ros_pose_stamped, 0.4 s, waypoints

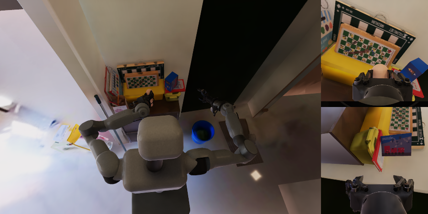R 623 -394 195, 77 54 -35, 28 20 94, 88. L 609 7 290, 86 -14 -50, 8 -91 40, 39. Camera -163 -29 1449, 48 -3 -88, -9 -100 -1
right_pose: {position: {x: 0.6228, y: -0.3937, z: 0.1948}, orientation: {x: 0.379, y: 0.728, z: 0.506, w: 0.265}}
right_gripper: {position: 0.0884}
left_pose: {position: {x: 0.6085, y: 0.0069, z: 0.2897}, orientation: {x: 0.854, y: 0.138, z: 0.475, w: 0.160}}
left_gripper: {position: 0.0395}

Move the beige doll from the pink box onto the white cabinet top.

right_pose: {position: {x: 0.6227, y: -0.3939, z: 0.1947}, orientation: {x: 0.380, y: 0.728, z: 0.506, w: 0.264}}
right_gripper: {position: 0.0890}
left_pose: {position: {x: 0.6115, y: -0.0234, z: 0.2474}, orientation: {x: 0.858, y: 0.130, z: 0.469, w: 0.162}}
left_gripper: {position: 0.0000}
